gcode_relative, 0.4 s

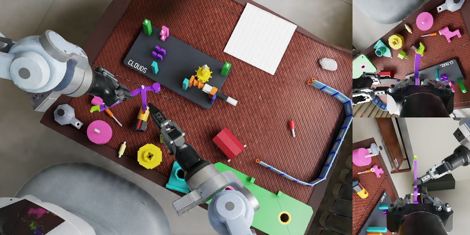R 377 -47 227, 44 87 -21, 23 12 97, 26. L 387 16 217, 21 -38 -90, 54 81 -22, 10. Camera 266 -169 1118, 13 7 -99, 45 -89 0

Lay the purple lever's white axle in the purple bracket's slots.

T1 G91 G1 X7.2 Y14.3 Z-2.3 A0.5 B-0.3 C-0.3 S25.3
T2 G91 G1 X0.0 Y0.0 Z0.0 A-0.1 B-0.1 C0.0 S0.0
